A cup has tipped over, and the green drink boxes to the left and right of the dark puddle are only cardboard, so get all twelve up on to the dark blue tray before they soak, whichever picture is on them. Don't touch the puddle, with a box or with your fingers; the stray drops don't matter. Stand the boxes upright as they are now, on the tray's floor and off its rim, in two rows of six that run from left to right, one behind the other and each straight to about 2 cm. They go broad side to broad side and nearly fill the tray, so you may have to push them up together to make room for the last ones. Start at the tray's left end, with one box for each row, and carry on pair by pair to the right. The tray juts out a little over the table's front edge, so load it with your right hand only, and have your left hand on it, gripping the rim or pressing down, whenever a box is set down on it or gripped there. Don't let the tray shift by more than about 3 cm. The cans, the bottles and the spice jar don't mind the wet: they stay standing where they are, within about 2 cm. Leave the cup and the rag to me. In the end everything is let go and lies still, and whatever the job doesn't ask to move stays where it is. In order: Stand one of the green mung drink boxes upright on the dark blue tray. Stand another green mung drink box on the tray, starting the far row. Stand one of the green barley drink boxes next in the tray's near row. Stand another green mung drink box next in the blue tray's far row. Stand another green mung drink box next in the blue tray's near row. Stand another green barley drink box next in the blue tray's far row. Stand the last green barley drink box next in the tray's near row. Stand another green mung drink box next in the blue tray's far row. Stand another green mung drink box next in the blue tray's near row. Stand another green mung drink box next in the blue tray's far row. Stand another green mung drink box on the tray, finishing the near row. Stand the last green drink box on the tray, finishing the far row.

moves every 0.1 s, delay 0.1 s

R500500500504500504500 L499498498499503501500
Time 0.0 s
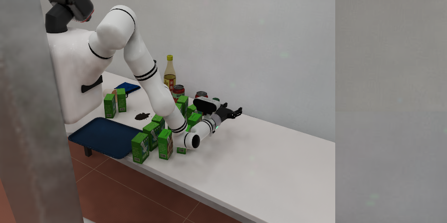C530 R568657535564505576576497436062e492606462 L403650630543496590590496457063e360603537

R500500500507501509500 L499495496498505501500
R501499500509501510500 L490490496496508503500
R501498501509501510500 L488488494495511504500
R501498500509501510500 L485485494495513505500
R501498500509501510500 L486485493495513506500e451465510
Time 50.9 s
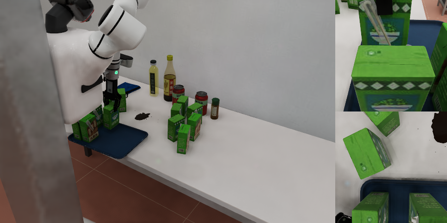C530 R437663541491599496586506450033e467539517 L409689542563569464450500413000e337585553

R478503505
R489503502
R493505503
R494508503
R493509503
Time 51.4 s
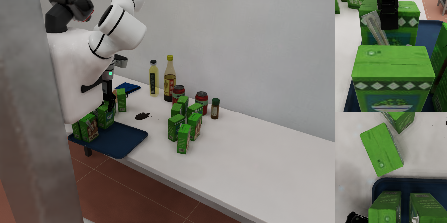C530 R431664543490599497586507450034e463541517 L409689542563569464450500413000e337585553

R494508501
R495507501
R495507502
R495507501
R497505500
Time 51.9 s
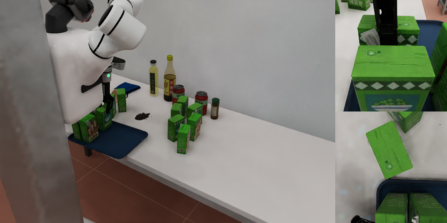C530 R428667545490599497586507450034e460545517 L409689542563569464450500413000e337585553

R499503499500500501514
R501502499500500501511
R501501500500500500509
hold
hold
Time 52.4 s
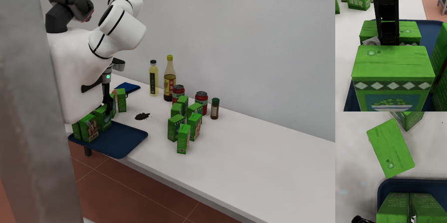C530 R428668544489599497586508450043e460546517 L409689542563569464450500413000e337585553

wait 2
R500493500
R500484500
R500477501
R501474502
R512477499500501500513
R522481496500503500513
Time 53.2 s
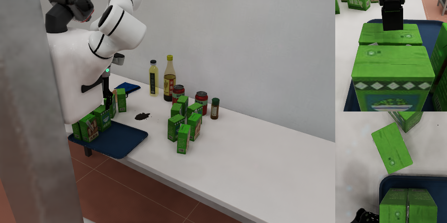C530 R428660544489599496586507450045e462539517 L409689542563569464450500413000e337585553

R531490493499504500508
R535496493499504500500
R536499492499504500500
R535498491499505500500
R535498491499505500500
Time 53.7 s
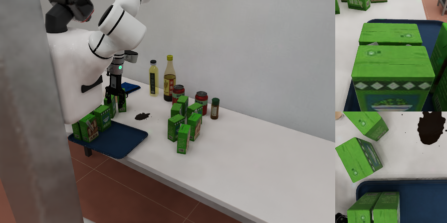C530 R443657539489599494583506445055e473533515 L409689542563569464450500413000e337585553

R536499492499504500500
R536499492499504500500
R536499491499504500500
R535499490499505500500
R535499491500505499500
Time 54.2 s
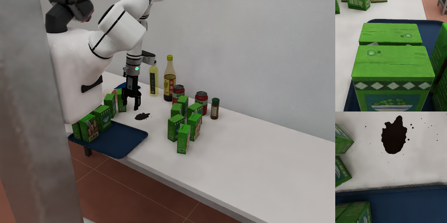C530 R461656534489599492579504439055e486530511 L409689542563569464450500413000e337585553

R536499491499504499500
R535499491499504500500
R537500490499505500500
R537500489499505500500
R536500488498505500500
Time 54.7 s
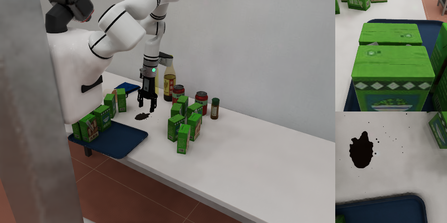C530 R477656529489599492575503434055e497530506 L409689542563569464450500413000e337585553

R537499489499505500500
R534499490499505499500
R529500491499504499500
R523500494499502500500
R514500496
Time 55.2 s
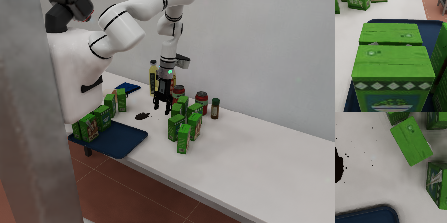C530 R493656524489599490571501430055e506530500 L409689542563569464450500413000e337585553

R510499497500502500500
R510499497
R511500496500502500500
R510500497
R508500498
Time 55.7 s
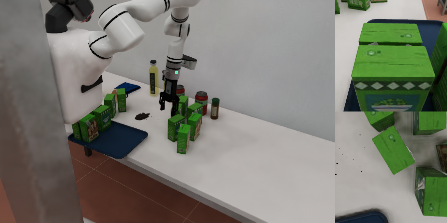C530 R498656522489599490569500428055e509531497 L409689542563569464450500413000e337585553

R508500498499501500500
R507500498
R507500498500501500500
R504500499
R502499500
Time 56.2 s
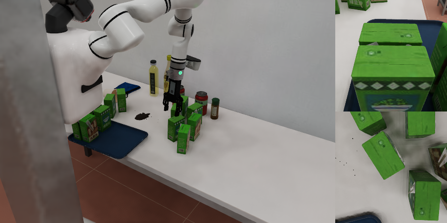C530 R502656521489599489568499427055e510532496 L409689542563569464450500413000e337585553

hold
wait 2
R506509506
R512517511
R512527510
R507529505
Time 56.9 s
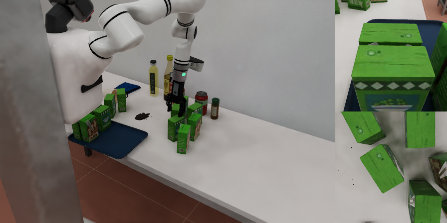C530 R506660525490599490568500427055e511537497 L409689542563569464450500413000e337585553

R502522501
R500516500
R499515500
R499510500500501501460
R498504499500501501460
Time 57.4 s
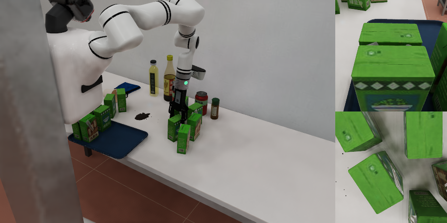C530 R507669526489599489568500427049e510546499 L409689542563569464450500413000e337585553

R500500500500500500460
R500500500500500500467
R501499501500500500468
R501499501500500500468
R500496501500500500468
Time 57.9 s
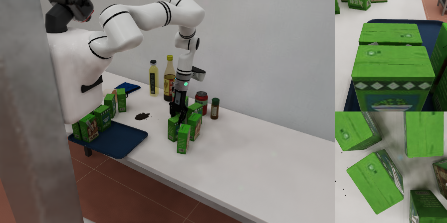C530 R507669525489599489568500426033e511547499 L409689542563569464450500413000e337585553

R499492500
R500483501
R501477501
R502484502
R501493502
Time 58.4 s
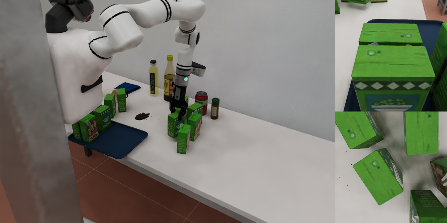C530 R507664525488599489568500427033e511542498 L409689542563569464450500413000e337585553

hold
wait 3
R488500499
R476500497
R467500496500497500490
R467500497500496499490
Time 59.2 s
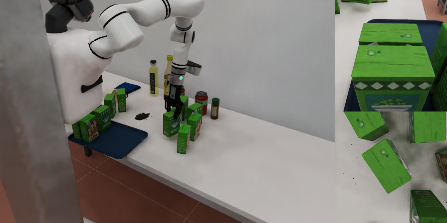C530 R500663525488599489567500426034e509539499 L409689542563569464450500413000e337585553

R464500497500495500490
R464500497500494500490
R465500496501494500490
R465501496501494500490
R465501496500494500490
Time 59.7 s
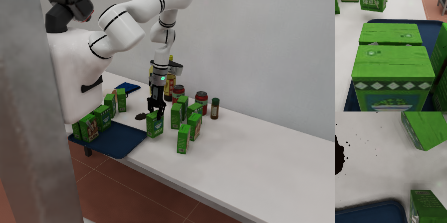C530 R483662523489599489572500430034e501534505 L409689542563569464450500413000e337585553

R464501496500493499490
R464501496500492499490
R464500495500492500490
R464501496500493500490
R463501496501493501490
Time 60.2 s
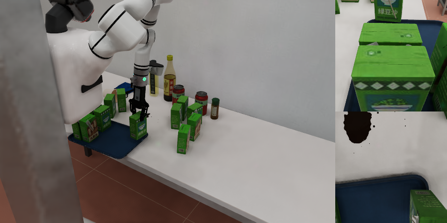C530 R466663521491599487578499438034e488532511 L409689542563569464450500413000e337585553

R462501496501493502490
R463500494501494502490
R463501495502494502490
R463501495502494502490
R462501495501495502490
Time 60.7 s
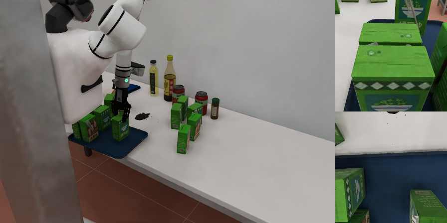C530 R447663519489599489584503446034e475531514 L409689542563569464450500413000e337585553

R463501495501496502490
R478501497
R481501498501498501490
R479502498
R475502498501499502490
